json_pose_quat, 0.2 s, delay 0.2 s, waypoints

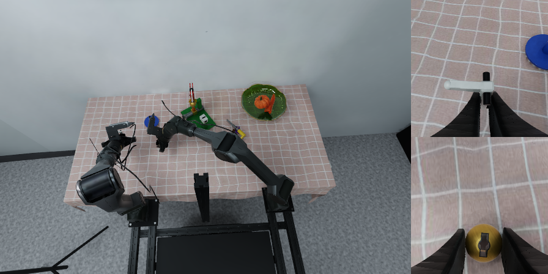R 313 216 28, 8 46 -88, 99 -15 1, 32. L 317 372 111, 72 9 -69, 11 -99 0, 6. Camera -187 8 1011, 46 -2 -89, -8 -100 -2
{"right": {"position": [0.313, 0.216, 0.028], "rotation": [0.154, -0.735, -0.634, -0.185], "gripper": 0.032}, "left": {"position": [0.317, 0.372, 0.111], "rotation": [0.025, -0.917, -0.052, -0.396], "gripper": 0.006}}

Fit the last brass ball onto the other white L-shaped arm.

{"right": {"position": [0.317, 0.214, 0.019], "rotation": [0.151, -0.743, -0.625, -0.186], "gripper": 0.000}, "left": {"position": [0.317, 0.371, 0.112], "rotation": [0.023, -0.916, -0.052, -0.396], "gripper": 0.000}}
